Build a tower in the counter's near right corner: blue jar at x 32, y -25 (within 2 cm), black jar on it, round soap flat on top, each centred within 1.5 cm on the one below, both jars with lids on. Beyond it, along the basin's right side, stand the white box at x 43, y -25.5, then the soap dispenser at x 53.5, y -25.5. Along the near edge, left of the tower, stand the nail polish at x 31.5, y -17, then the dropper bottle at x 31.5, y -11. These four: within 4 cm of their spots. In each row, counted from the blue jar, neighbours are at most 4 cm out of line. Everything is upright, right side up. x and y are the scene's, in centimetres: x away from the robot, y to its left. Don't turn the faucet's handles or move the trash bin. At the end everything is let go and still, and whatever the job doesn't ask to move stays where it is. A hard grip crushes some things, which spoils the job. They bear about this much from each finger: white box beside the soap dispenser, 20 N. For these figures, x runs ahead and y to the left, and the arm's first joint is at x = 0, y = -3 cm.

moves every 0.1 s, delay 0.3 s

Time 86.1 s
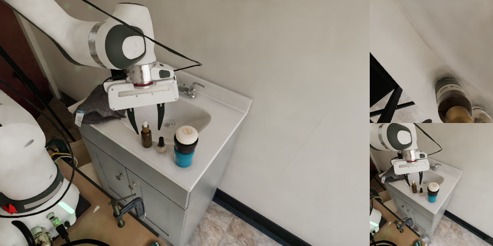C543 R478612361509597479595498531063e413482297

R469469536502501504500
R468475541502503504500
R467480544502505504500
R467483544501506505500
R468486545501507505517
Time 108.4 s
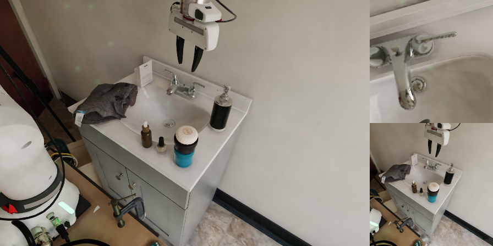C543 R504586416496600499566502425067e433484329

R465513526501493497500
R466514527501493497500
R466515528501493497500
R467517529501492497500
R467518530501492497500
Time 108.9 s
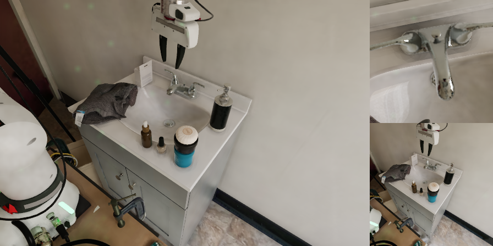C543 R489589426496600499572502430067e430484331

R468519531501493497500
R468520532501493497500
R468519533501493497500
R468519534501493497500
R469517534501493497500
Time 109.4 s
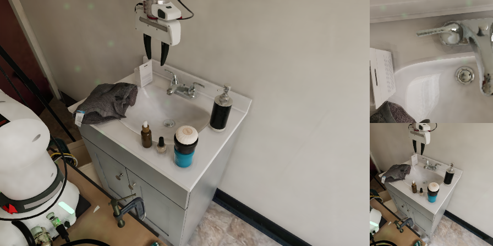C543 R474593435496600499577502437067e429485334

R480514528501494497500
R484513527502495497500
R487512525502496498500
R488511524502497498500
R489511522501497498500
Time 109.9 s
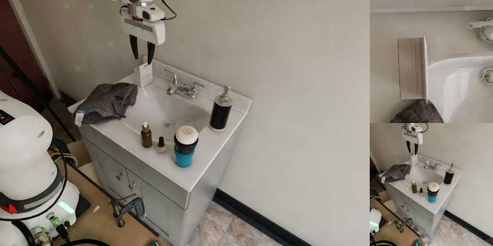C543 R461597443497600498582501443067e428486339

R491510521501498498500
R492509519502498498500
R494509517502498498500
R495508516502499498500
R496508516501499498500
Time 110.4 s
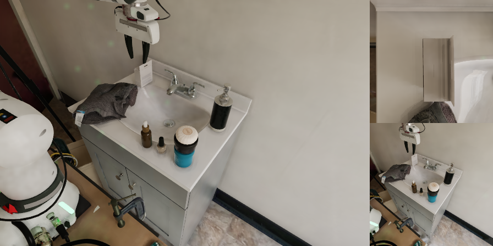C543 R455599448497600498583501444067e428487342

R496508516501499498500
R496508516501498498500
R498508513501498498500
R500507511
R501506509
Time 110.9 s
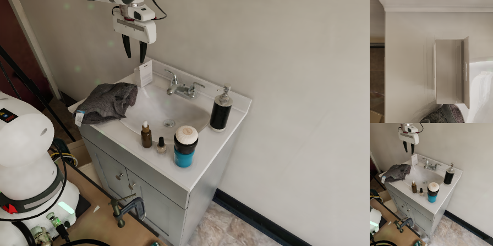C543 R453600450497600499583501445067e428488343

R502505509
R502505509
R502505508
R502504506
R502503503
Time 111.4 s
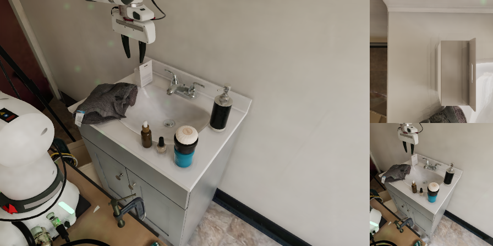C543 R452600452498600499584501446067e428489345

R502501501
hold
R501498499
R500498499
R499499499
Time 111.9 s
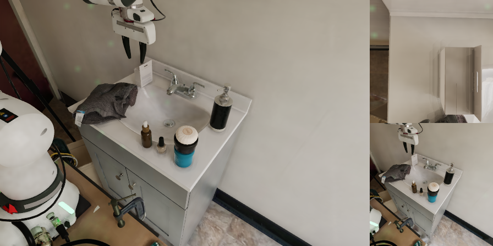C543 R453602454499600499584500446067e429490346

R499499498
R499499498
R500499498
R500499498
R500499498
R500499498
R500499498
R500499498
R500499498
R500499498
R500499498
R500499498
R507502508
R514506519
R517516524
R518527528500500500500
R513537524
R509542520
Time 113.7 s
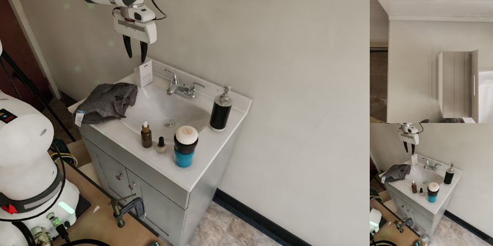C543 R455601455500600500584501445067e430491348

R506540516500500500495
R504535513500500500495
R504529511500500500494
R504527511501500500494
R504519510501500499494
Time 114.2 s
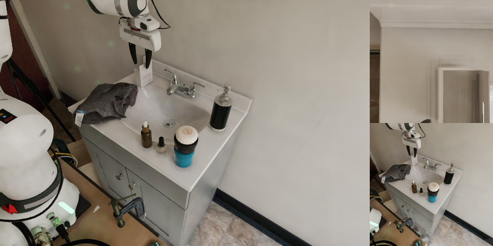C543 R457613459499600499584501445063e433495354

R503514510501500499494
R503510509501500499494
R503507508501501499494
R503506508500501499494
R502506508500501499494
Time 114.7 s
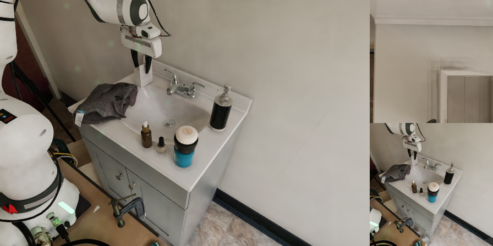C543 R457618459499600499584501446052e434497357

R502506507500500500494
R501505506500500500494
R500504505500500500494
R500502503500500500494
R499500501500500500494
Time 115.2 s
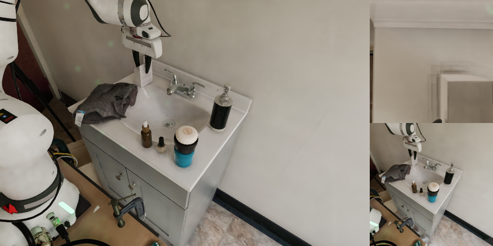C543 R458619461499600500584501445042e435498358

R500498500500500500494
R500498499500500500495
R500498498
R500498498
R499498498
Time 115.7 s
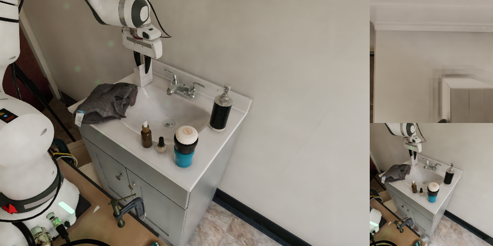C543 R458620462499600500584500445035e435499359

R500497499
R500496499
R502483503
R505471506
R505461505
R503456502
R501464497
R498475494
R496486493
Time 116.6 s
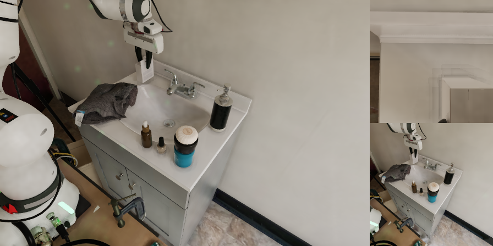C543 R460612465500600501584500445035e435498358

R496493493
R495496493
R495496493
R495496494
R495496494
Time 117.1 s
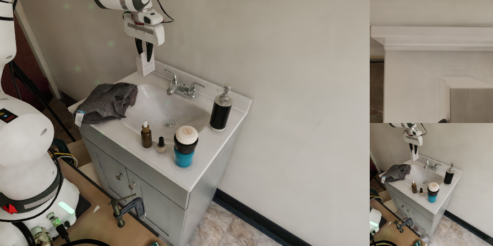C543 R461607465501600501583500445035e434497356

R496496495
R496495497
R496496498
R497498499
hold
hold
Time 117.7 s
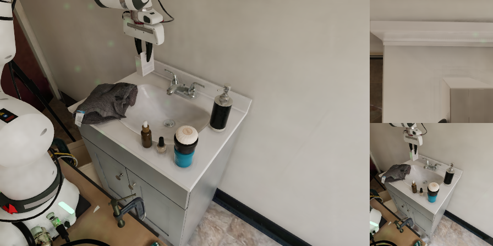C543 R460606464500600499584500445035e434496356

R501502499
R501502499
R501502499
R501502499
hold
hold
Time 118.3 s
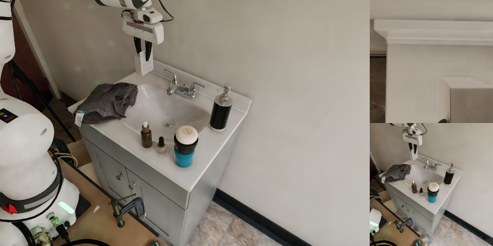C543 R460605464499600500584500446035e433496356

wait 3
R501487500
R502474499
R505461494
R507451489
R513451481
R517455474
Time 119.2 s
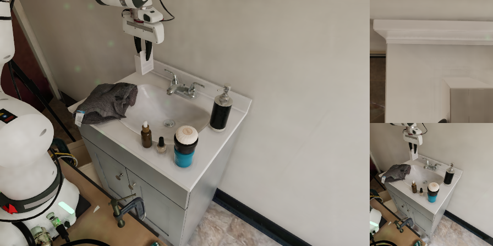C543 R460602463499600500584501446035e433495354

R521466467
R523475461
R525485456
R525491453
R525496452
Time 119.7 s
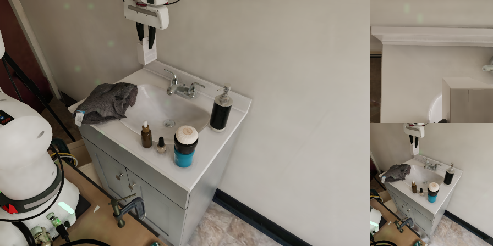C543 R466588457499600500584501446035e432490346

R525499452
R525502454
R526505456
R526507458
R526508458502501499500
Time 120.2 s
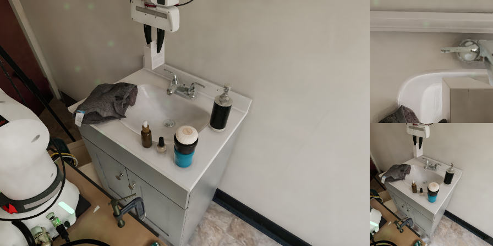C543 R477586440498600498584500446035e430486336

R526508459503501499500
R527508459503501499500
R527508459503501499500
R527508459
R526508460
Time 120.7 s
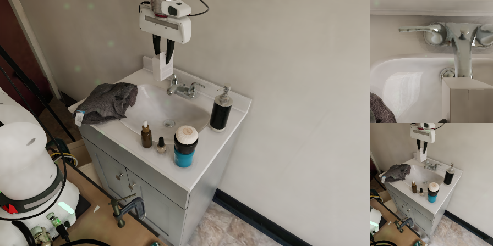C543 R487589424498600498584500445035e429483329

R526508461
R526508461
R527508461
R527508461
R528508461
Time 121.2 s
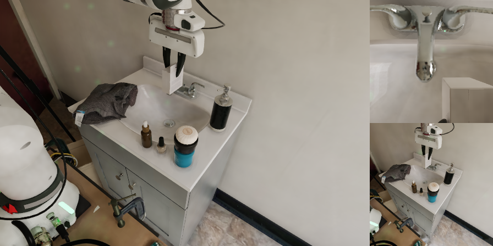C543 R497593409498600498583501445035e428482324

R528508461
R528509461
R528510461
R528511461
R529513462
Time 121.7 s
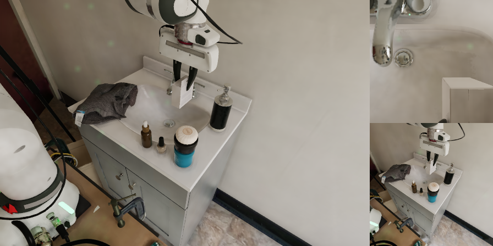C543 R507597394497600499583502444035e429482320

R529514462
R529518463
R529521464
R527527469
R525529475
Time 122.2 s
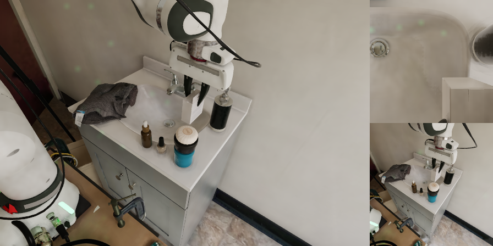C543 R515601380497600500583502444035e430482318

R521528482
R516527491
R513524497
R510522500
R509519500
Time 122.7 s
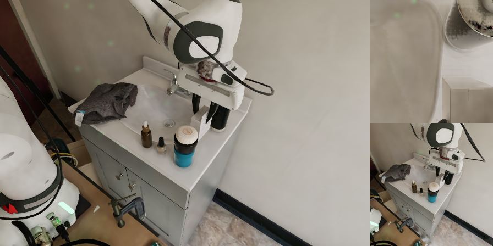C543 R522610368498600500583502444035e434483319

R509516500
R509512500
R509510500
R509510500
R509509500
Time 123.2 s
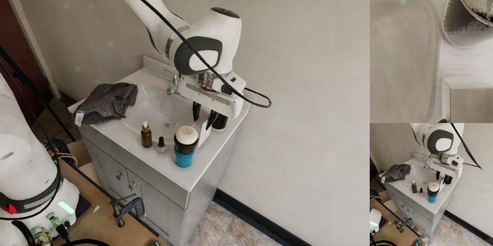C543 R522616368498600500583502445035e437484322

R508509500
R508508500
R508508500
R508507500
R508507500
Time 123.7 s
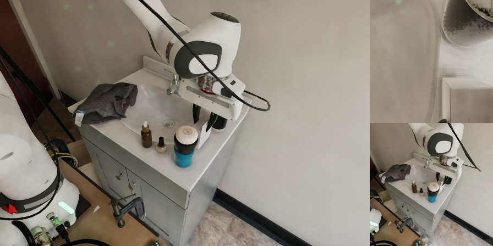C543 R522618368498600500583502445035e438484323

R508506500
R508505500
R508504500
R508504500
R507504500
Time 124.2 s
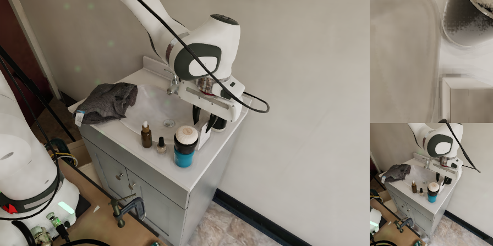C543 R522619368498600500583502445035e439485323

R505503500
R503501501
R502499502
R501499502
R501499502
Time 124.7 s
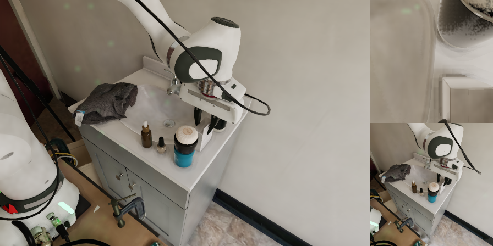C543 R524620367499600500583501444035e440485324

R501499502
hold
hold
hold
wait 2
R499500499499501500532
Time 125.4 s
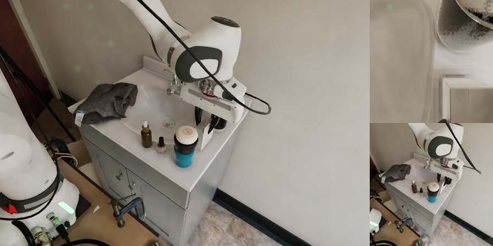C543 R525620368499600500583501445035e440485324

R499500500499501500532
R499500500499501500520
hold
hold
hold
hold
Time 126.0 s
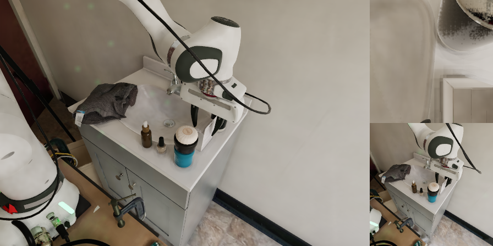C543 R525620368499600500583501445066e440485324

R500487498
R500474498
R500460498
R499449498
R493443497
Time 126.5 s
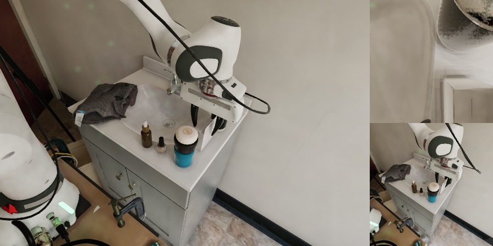C543 R525619368499600500583501444066e439485323

R489441497
R479445497
R472449498
R467457498
R465463498
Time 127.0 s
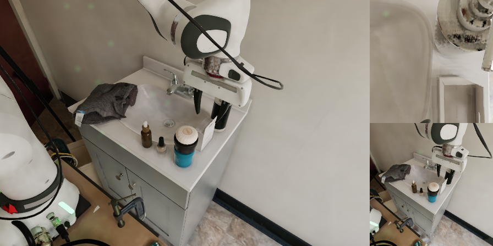C543 R525601369499600500582501443066e432483318

R472476496
R479487495
R486495494
R490499494
R492500495
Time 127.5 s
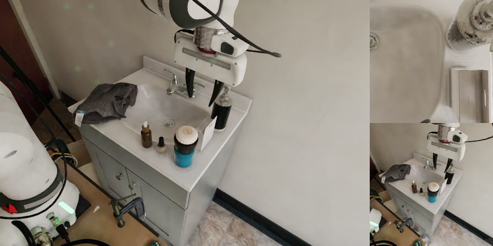C543 R517589370499600500582501443066e424481310

R493499495
R494498496
R495497497
R498498498
R500499498
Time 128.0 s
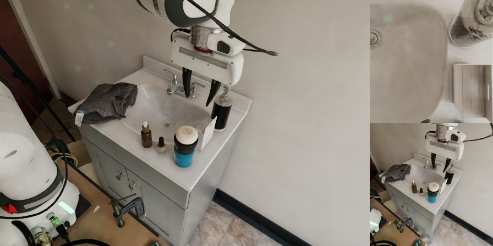C543 R515589369499600499583501444066e422481309

R501500498
R502501499
R502501500
R502501501
R502501501
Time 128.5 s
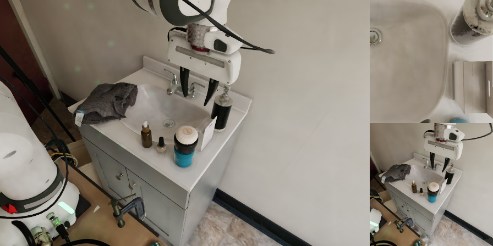C543 R514588368499600500583500444066e420481307

R502501501
R502501501
R502501501
R502501501
R502501501
R502501501
R502501501
R502501501
R502501501
R502500501
R502500502
R502499502
R501499501
hold
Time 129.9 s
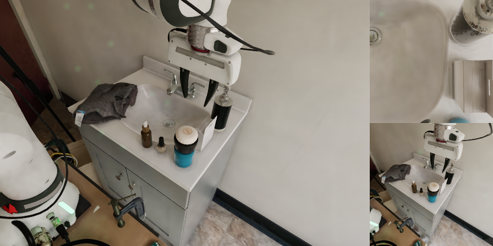C543 R514589368499600499583500444066e420481308

hold
hold
hold
hold
hold
